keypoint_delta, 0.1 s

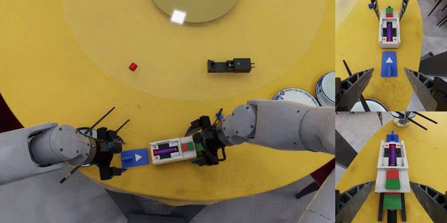R 67 906 184, -58 81 -9, -15 0 99, 77. L -132 888 154, 50 86 7, 15 -1 -99, 73. Camera 940, 0 95 31, 100 0 0

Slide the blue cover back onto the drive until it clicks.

R500503500501500495500500504 L500500500500500496499500504
